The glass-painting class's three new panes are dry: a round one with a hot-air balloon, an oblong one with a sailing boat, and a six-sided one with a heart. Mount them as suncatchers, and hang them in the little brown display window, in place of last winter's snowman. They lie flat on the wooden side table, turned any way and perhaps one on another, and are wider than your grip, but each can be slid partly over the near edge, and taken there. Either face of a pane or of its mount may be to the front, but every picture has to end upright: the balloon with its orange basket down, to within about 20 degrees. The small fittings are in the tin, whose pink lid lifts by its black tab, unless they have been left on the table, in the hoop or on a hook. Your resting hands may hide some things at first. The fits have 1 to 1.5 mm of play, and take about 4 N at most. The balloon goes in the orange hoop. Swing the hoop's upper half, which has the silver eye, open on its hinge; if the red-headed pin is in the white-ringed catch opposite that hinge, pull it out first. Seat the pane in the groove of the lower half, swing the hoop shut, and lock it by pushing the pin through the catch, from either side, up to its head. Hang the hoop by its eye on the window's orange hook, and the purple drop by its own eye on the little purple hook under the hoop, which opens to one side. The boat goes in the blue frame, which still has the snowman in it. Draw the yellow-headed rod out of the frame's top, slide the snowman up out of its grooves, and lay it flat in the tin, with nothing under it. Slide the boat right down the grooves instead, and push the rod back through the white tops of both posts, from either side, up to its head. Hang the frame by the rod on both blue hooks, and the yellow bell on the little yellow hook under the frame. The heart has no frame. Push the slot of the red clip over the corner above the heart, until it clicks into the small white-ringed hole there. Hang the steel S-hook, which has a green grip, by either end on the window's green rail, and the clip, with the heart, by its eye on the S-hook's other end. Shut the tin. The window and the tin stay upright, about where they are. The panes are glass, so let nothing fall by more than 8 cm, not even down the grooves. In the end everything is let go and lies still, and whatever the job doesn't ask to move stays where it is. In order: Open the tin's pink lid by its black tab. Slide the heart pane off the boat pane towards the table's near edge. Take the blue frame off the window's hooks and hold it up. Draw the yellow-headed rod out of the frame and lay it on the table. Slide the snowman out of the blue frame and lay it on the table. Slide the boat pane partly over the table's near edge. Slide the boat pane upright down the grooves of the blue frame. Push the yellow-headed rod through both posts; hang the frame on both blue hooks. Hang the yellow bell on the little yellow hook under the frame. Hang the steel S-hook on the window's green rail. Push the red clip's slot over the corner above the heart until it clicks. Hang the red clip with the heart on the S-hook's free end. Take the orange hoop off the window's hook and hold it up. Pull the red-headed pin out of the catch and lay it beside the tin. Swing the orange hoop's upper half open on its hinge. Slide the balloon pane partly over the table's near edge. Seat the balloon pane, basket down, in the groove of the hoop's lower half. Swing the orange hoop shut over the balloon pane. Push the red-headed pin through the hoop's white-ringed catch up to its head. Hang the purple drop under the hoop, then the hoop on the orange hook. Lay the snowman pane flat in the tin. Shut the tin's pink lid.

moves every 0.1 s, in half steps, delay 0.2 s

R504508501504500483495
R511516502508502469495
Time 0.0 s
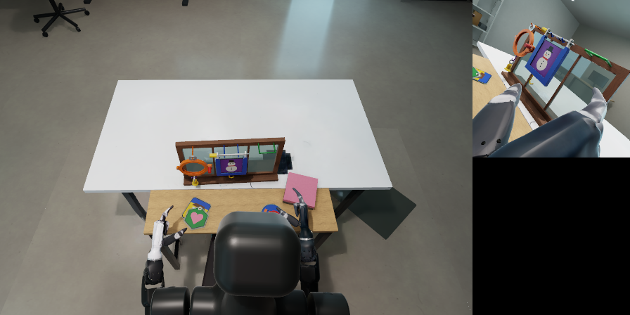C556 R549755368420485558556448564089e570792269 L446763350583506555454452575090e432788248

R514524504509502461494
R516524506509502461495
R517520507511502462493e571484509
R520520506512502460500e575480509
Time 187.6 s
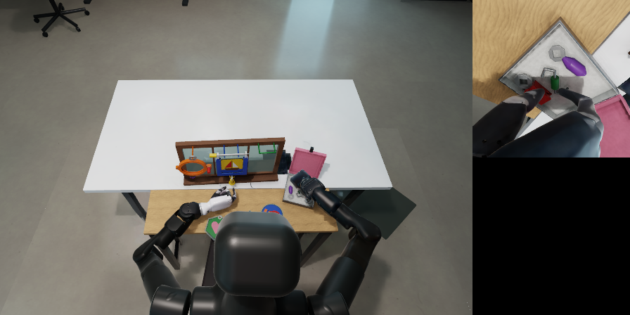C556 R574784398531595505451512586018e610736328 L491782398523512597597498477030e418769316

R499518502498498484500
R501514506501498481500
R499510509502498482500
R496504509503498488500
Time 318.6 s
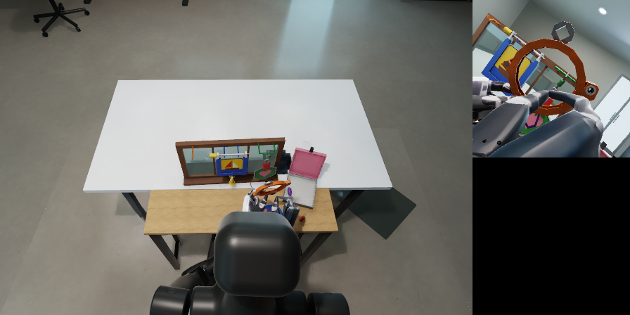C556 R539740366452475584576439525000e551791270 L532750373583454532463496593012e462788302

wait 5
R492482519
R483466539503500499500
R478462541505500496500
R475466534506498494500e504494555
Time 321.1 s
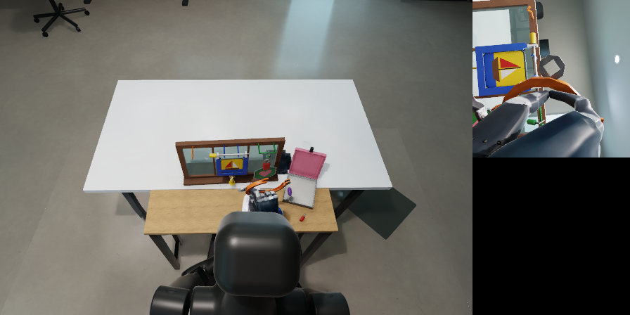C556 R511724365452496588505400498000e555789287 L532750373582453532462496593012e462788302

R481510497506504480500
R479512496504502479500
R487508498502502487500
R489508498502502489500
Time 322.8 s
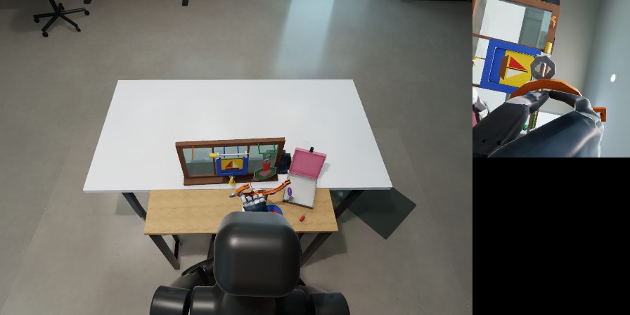C556 R506726362454501589480402491000e561789288 L532750373583453532463496593012e462788302

R562536464479506491500
R563544477476506489500 L481492507504500498492
R567552489470504487500 L462484513508498496492
R555542496476504489500 L460482514509496494492
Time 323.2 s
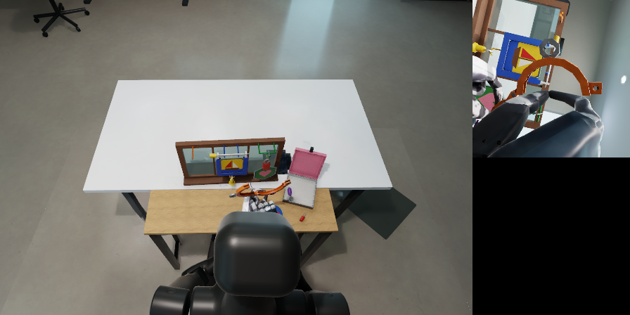C556 R516730355455515588476403504000e569790282 L532750373583453531463496593012e461788302

R550544497474504488500 L454480515509496494492
R553552499468504486500 L451476516512496493492
R546540499476504489500 L460478514509496494492
R538546504477504487500 L458478516509496494492
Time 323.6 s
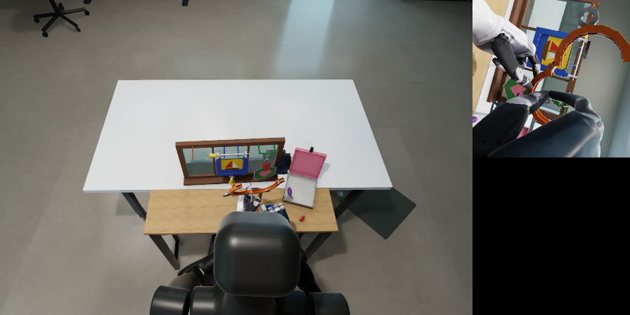C556 R526739355459535584470408524000e578789279 L524747375580449530461492592012e457788303

R538558511470504487500 L454474515512498493492e487500501
R534546510476506489500 L462478513511498495492e495502497
R526546515476504489500 L476492511505496496492
R524556521472504488500 L493500503
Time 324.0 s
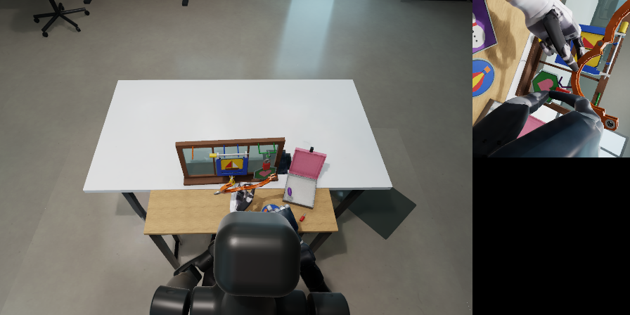C556 R532748357464552577463416540000e585787279 L517743378578444527460487591012e454788303

R523544520478504490500 L497500501
R519546522478504490500 L496496499
R517558528473504490500e501496520 L497496498e514506486
R516552527477506492500e497498519 L498496499e517508482
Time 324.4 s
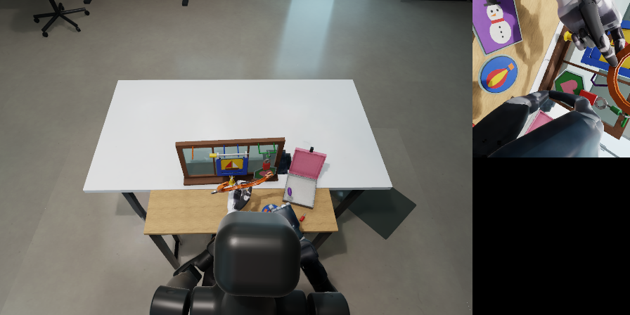C556 R535758359468567567459426553000e588786282 L516743378578444527459487590012e455788303

R509550525477504492500
R508558527471504490500
R510550528475504491500
R506546530477502492500
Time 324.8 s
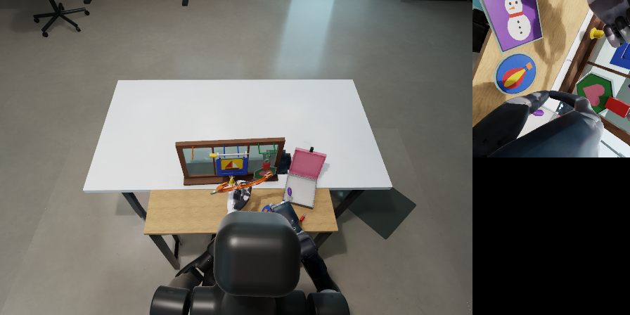C556 R538770364475581554456441568000e589785286 L516743378578443527459487590012e456789301

R505556532475504491500 Le514506486
R506550530477504492500 Le517506485
R502548530477504492500
R499548531477504492500
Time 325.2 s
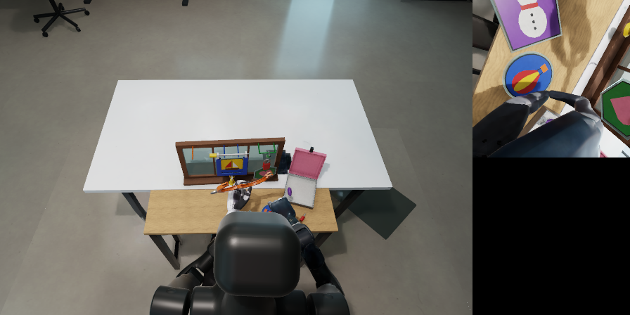C556 R539780370481590540454456577000e588783292 L516743378578443527459487590012e457789301

R497546529478502493500
R497528522486502496500
R497524515492502497500
R496524509494500498500 Le512504489
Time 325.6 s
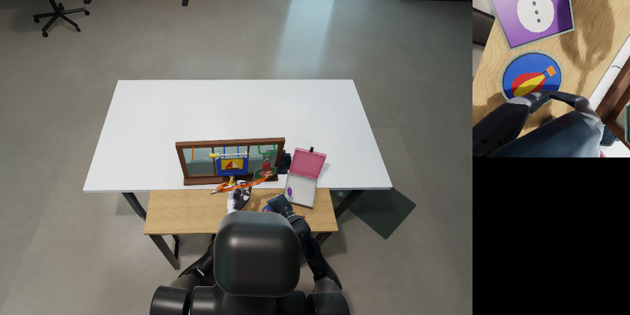C556 R540789374487595527454470583000e587782297 L516743378578443527459487590012e458789299

R498526506 Le513504487
R498518506496502499500
R498518503
R498516503
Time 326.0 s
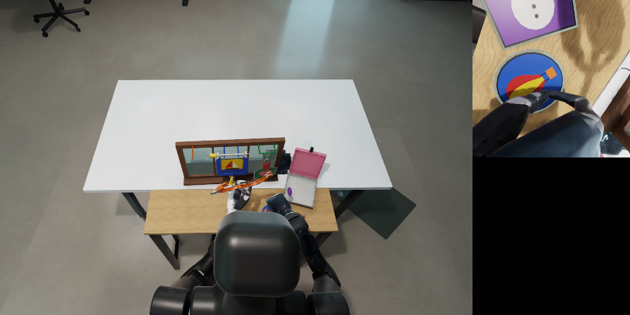C556 R540793376488596524453473584000e586782299 L516743378578443527459487590012e459790298

R499516502497502501500
R499516502496500499500
R499514502e505496503
R500508500
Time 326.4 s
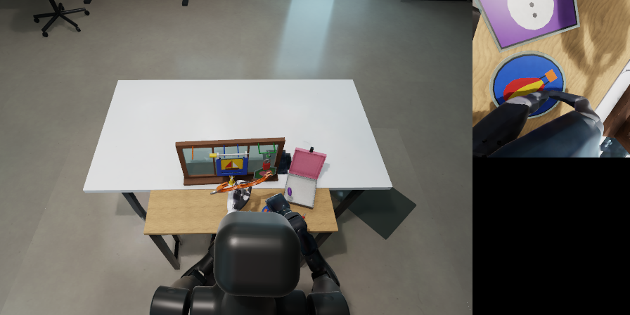C556 R539796377488597522454475585000e585782299 L516743378578443527459487590012e460790298

hold
R508498503
R505498503
R505500503
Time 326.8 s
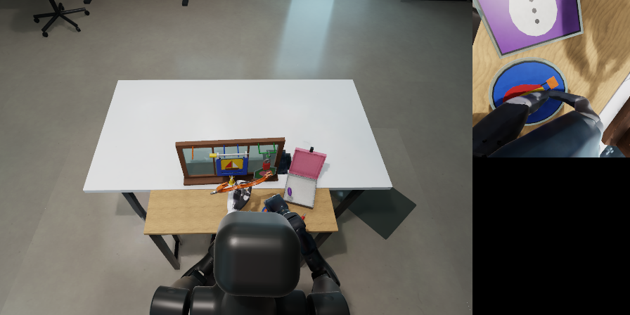C556 R538797376488597521452476584000e585782299 L516743378578443527459487590012e460790298

R504500501
hold
hold
hold
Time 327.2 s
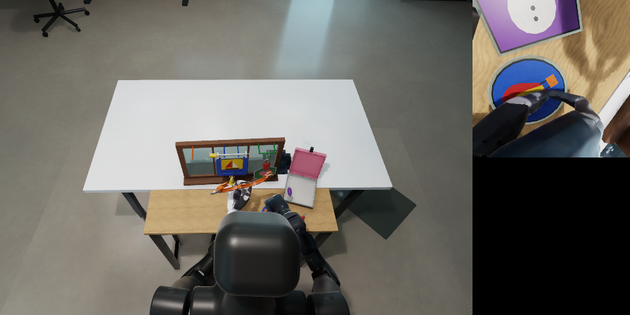C556 R538797376488597521453476585000e586781299 L516743378578443527459487590012e460790298

hold
R500506500
R500512500
R500514500
R498516499
R499518497
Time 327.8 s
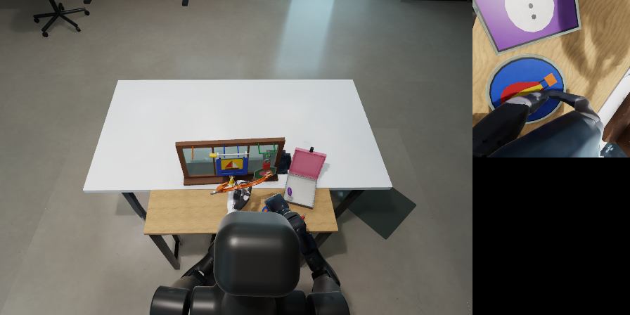C556 R539797377488597522453475585000e586782299 L516743378578443527459487590012e460790298

R498520496
R498514496
R500500500500500500500
hold
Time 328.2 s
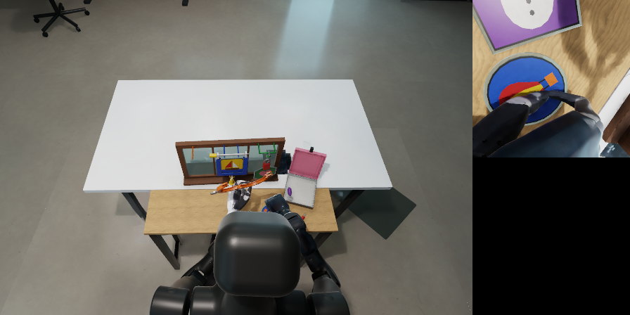C556 R539798378487596524454473585000e586782298 L516743378578443527459487590012e460790298

hold
R497502498
R503508492
R509512487
R516512479
R523512472
R528512468
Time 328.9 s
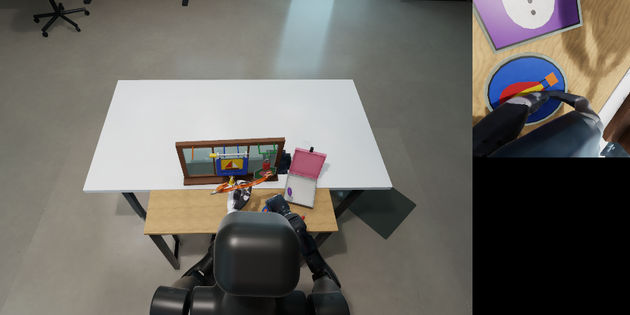C556 R540798377487596524454472584000e587782296 L516743378578443527459487590012e460790298

R529512467
R531512468
R529512467
R529512467
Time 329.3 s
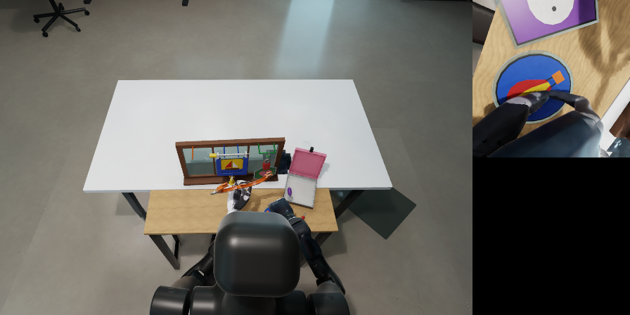C556 R544798372486596525454472584000e590783292 L516743378578443527459487590012e460790298

R529512467
R528512468
R526512472
R521512476
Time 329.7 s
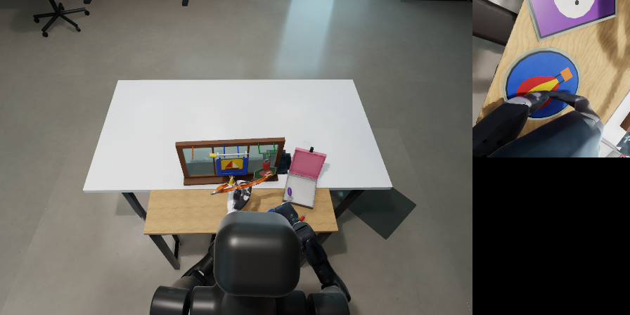C556 R548798368486596525454472584000e594782287 L516743378578443527459487590012e460790298

R514510483
R513510484
R514510483
R515510481
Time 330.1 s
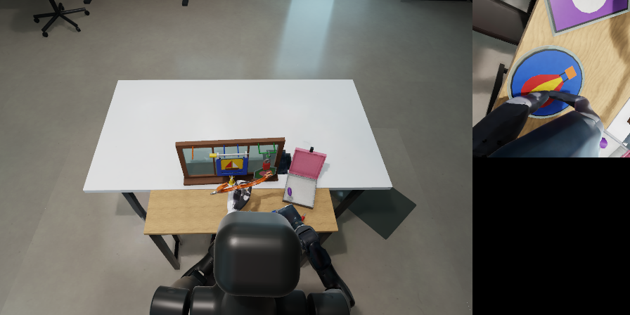C556 R551798365487596525454472584000e596782284 L516743378578443527459487590012e460790298

R515512481
R511512483
R508510488
R504510491
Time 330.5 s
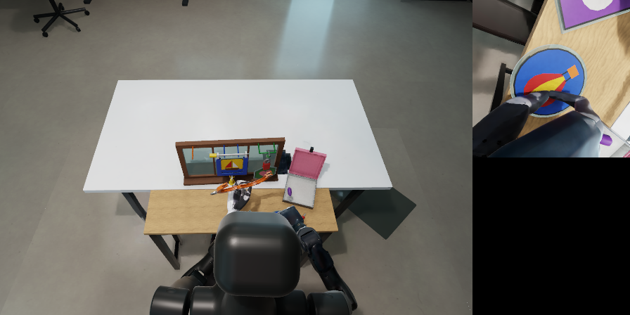C556 R553798363487596525454472584000e598782282 L516743378578443527459487590012e460790298

R503510492
R503510492
R503510492
R504510493
R502510494
R502510494
R506508487
R510508478
R510510473
R509510475
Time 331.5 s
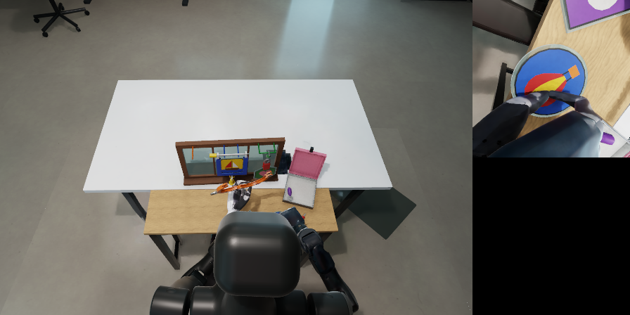C556 R553798362487596525454472584000e599782280 L516743378578443527459487590012e460790298

R507510478
R509510479
R507510478
R507508478
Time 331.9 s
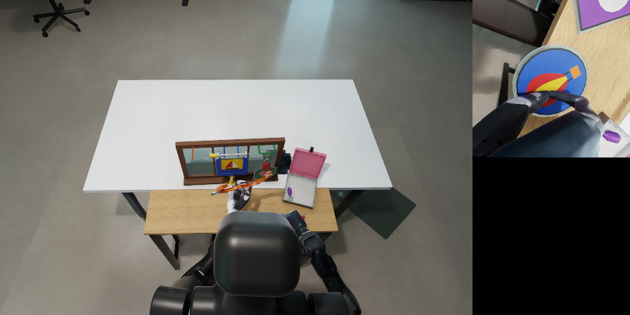C556 R555798358487596525454472584000e600781277 L516743378578443527459487590012e460790298

R506510484
R504510491
R502508494
R502508494
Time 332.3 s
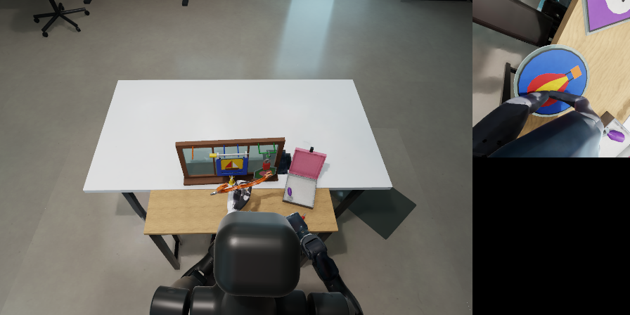C556 R555798356487596525454472584000e601781275 L516743378578443527459487590012e460790298

R502508494
R502510494
R502510494
R502508494
R502508494
R500494500
R498480503
R487454494496496507514
R475426483496490514513
R482436495503492509510
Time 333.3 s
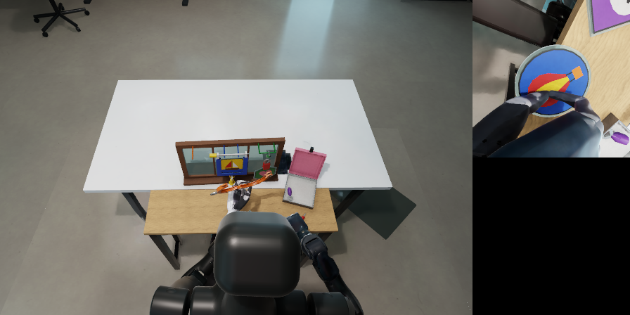C556 R555798353486597518453477586000e601781276 L516743378578443527459487590012e460790298

R493462510508496503500
R498484511
R497488508
R497488508
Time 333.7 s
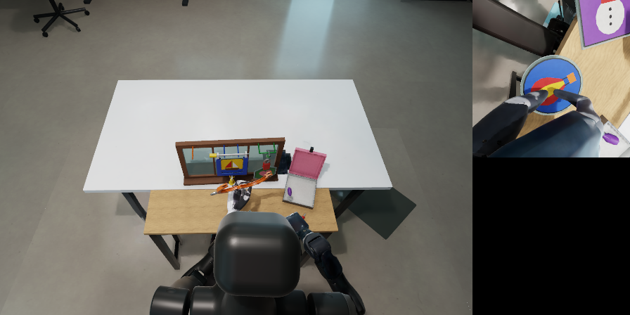C556 R553791352481597517451476584007e603780279 L516743378578443527459487590012e460790298

R497488508
R498492506
R499494504
hold
hold
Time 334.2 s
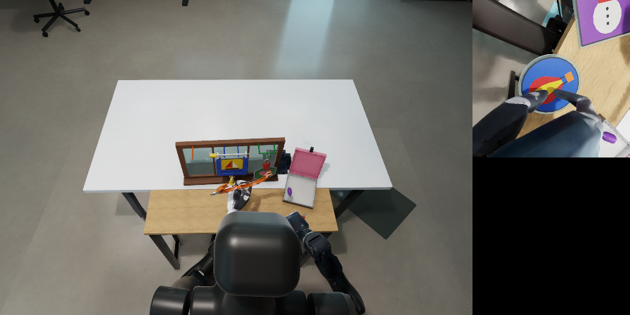C556 R553790353481597518451475584007e603779279 L516743378578443527459487590012e460790298

R478500483494492513513
R454500465486484524513
R451502455483482529516
R453504455480484530511
R459504454477488531507
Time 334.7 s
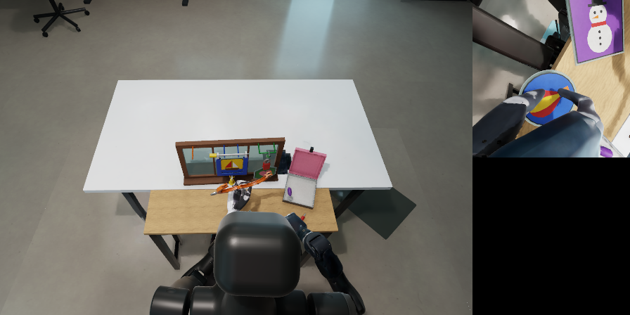C556 R545788348466594509447473581021e603780278 L516743378578443527459487590012e460790298

R462500453477490531500
R465496455475492531500
R468496455475492531500e496504481
R473492461473496530500
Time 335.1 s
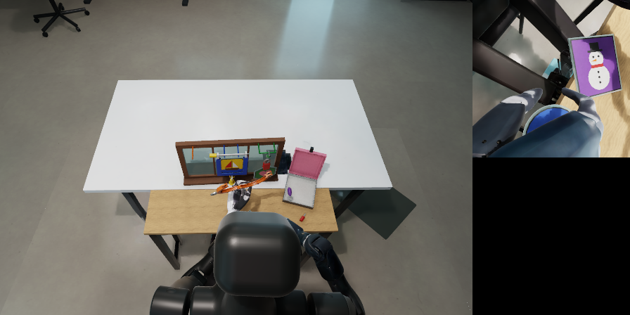C556 R538787339447584492446474580025e602780275 L516743378578443527459487590012e460790298

R479492462471500529500
R483490467470502528500
R483490467468502529500
R487490472467504528500
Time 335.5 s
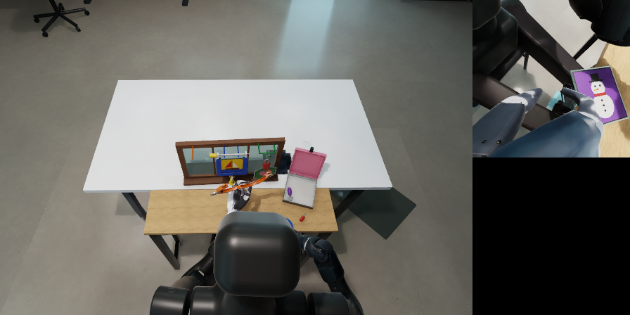C556 R533784332431568477450478583025e601781272 L516743378578443527459487590012e460790298

R489490473465506527500
R493490478466508526500
R495492482466508523500
R499494487464510522500
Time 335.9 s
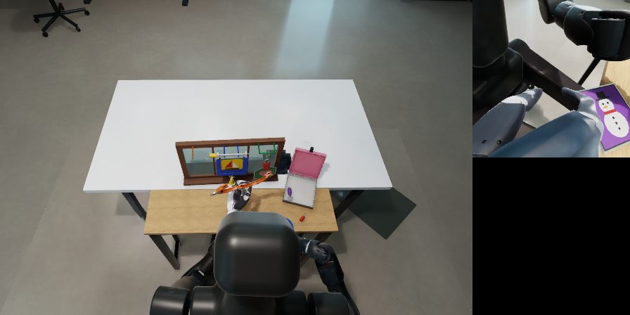C556 R531780328419548467456487589025e599783269 L516743378578443527459487590012e460790298

R499496490464512522500
R502498494464514522500e498500477
R503500495463514519500e503498478
R513506499464516515500
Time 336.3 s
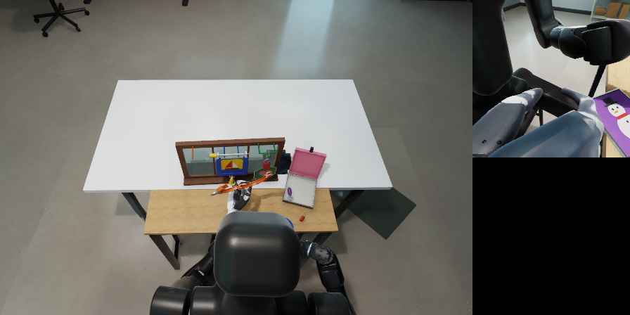C556 R531778326410526465464503593026e598783265 L516743378578443527459487590012e460790298

R516510501464516515500
R525520502463516509500
R541526510464518500500e602428510
R542526513465518498500e583434512
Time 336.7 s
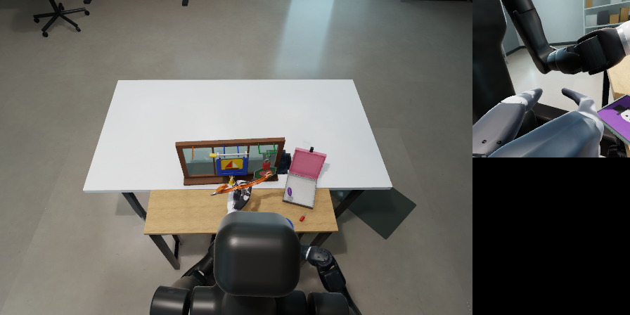C556 R530777325405502470471523593026e605778264 L516743378578443527459487590012e460790298

R540524512465518498500
R539524514468520498500
R530528505466516501500
R531532504464518500500
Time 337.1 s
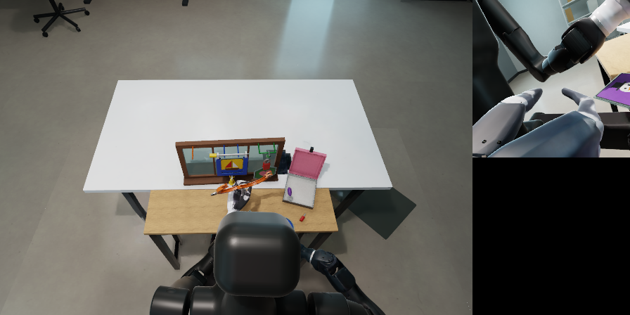C556 R536780327402493483481545587026e618769265 L516743378578443527459487590012e460790298

R533534508465518498500e534464506
R534536503465518498500
R537536505465518498500
R534538499465518498500e525468502
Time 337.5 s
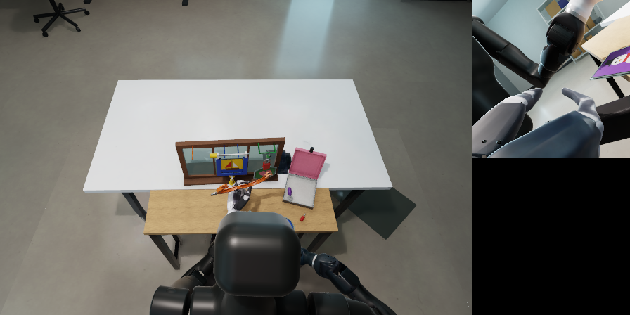C556 R540786328401488497489566574026e623763265 L516743378578443527459487590012e460790298

R533542493463518497500
R537532505468522498500
R533528508468524501500
R524518514471528507500e513482502
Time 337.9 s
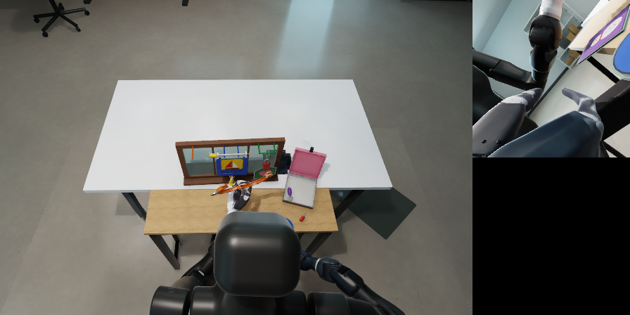C556 R546791329402487513497582558026e626759265 L516743378578443527459487590012e460790298

R519506525478532512500e513484506
R524496535484534509500
R525492543486534510500
R519500529482532512500
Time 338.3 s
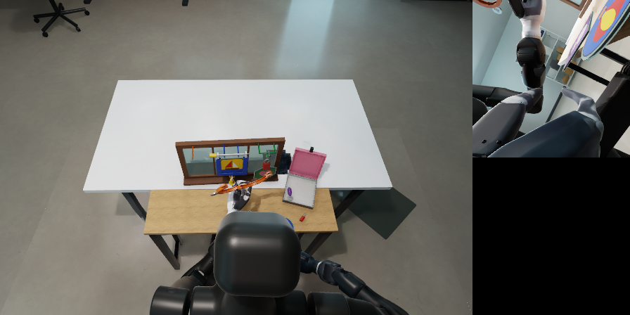C556 R550793333408485536502591542026e628757264 L516743378578443527459487590012e460790298

R519508522480532513500e502496504
R517514514477532513500e502496504
R523514515476530508500
R528512519479530506500
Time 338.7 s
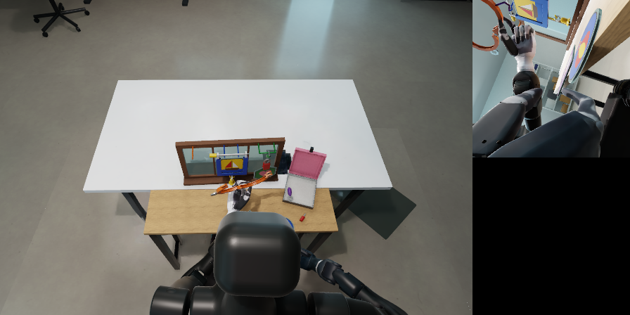C556 R553794337420485558501596526026e627758264 L516743378578443527459487590012e460790298

R518518505479522506500
R512518501481518507500
R508518498485514504500
R507516497488512504500
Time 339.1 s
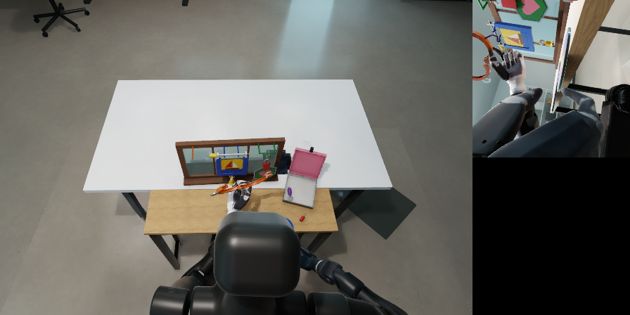C556 R559796341431492572502599513026e627758264 L516743378578443527459487590012e460790298

R507514497488512504500
R508514496488512504500
R508514496488512504500
R503512495491508503500
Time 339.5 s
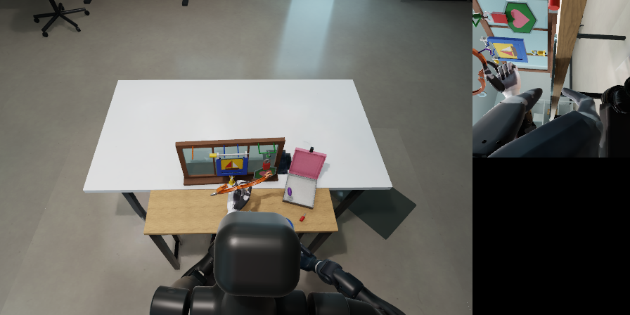C556 R560798341437496578500600505026e627759263 L516743378578443527459487590012e460790298

R499506497496504502500
R498504499
R499504497
R499504497
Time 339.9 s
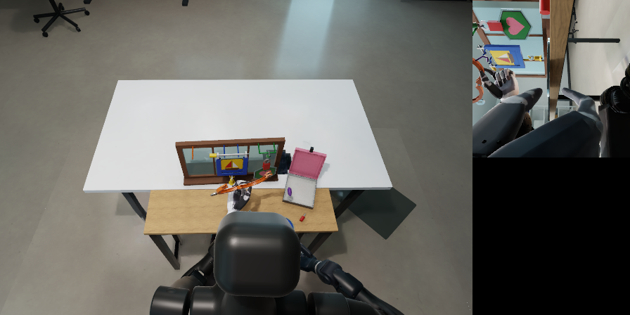C556 R561800341440498580499600502026e626759263 L516743378578443527459487590012e460790298

R499504497
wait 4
R489500512
R482498524
R475492531502502501500
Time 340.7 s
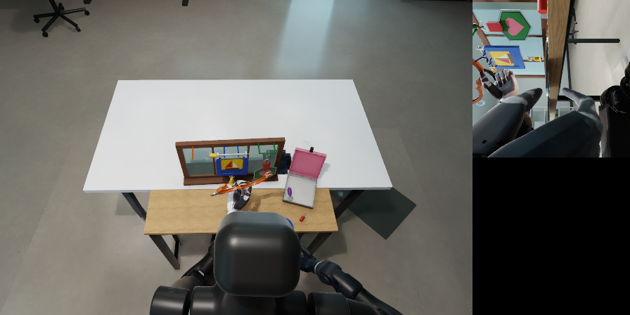C556 R561800341441499581499600501026e625760263 L516743378578443527459487590012e460790298

R477490531
R477492523
R486494517
R490496515
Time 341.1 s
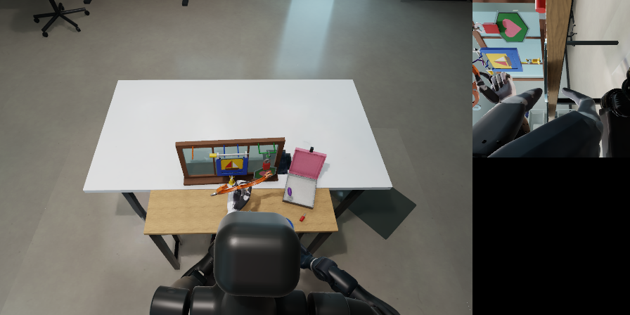C556 R557800345442499581499600501026e623763266 L516743378578443527459487590012e460790298

R490498515
R489498517
R488496518
R490496515
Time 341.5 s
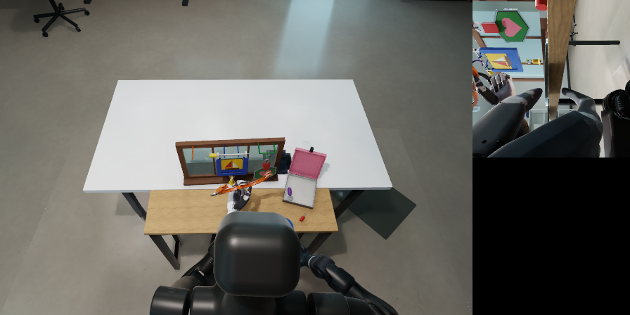C556 R556800347441499581499600501026e622765268 L516743378578443527459487590012e460790298

R493496510
R498498506
R499500504
hold
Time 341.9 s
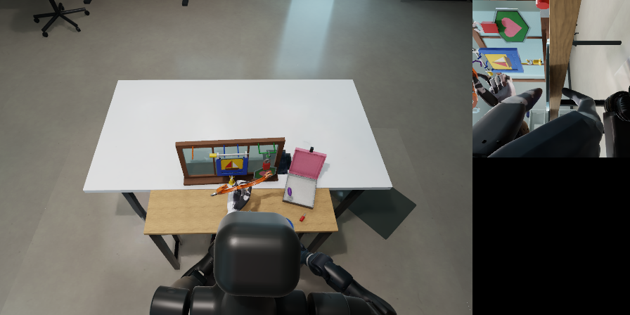C556 R554799348441498581499600502026e621766270 L516743378578443527459487590012e460790298

hold
R499498502500500500471
R500500500500500500471
R500500500500500500492
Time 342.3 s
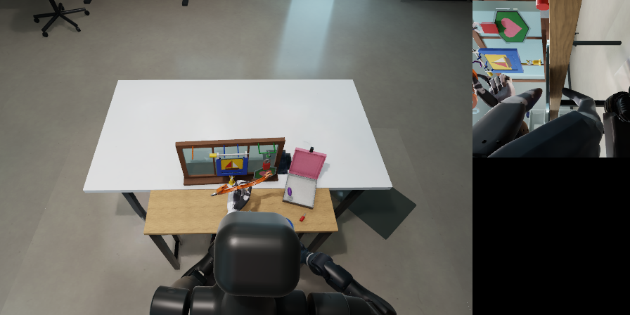C556 R554799349441498581499600502011e621766270 L516743378578443527459487590012e460790298

hold
hold
hold
hold
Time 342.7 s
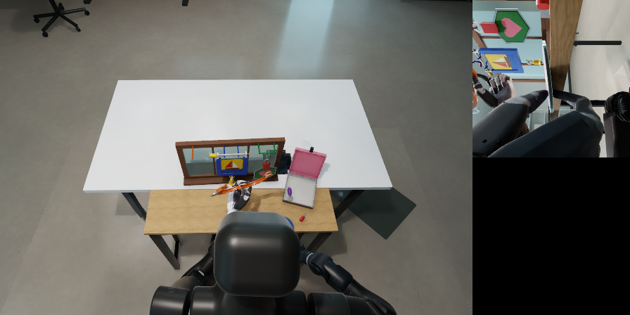C556 R554799349441498581499600502003e621765271 L516743378578443527459487590012e460790298

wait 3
R501470496501500498500
R501440491502498497500
R499418490507494497500
R503442495508496496500
R507446497514490486500
R508440498520482477500
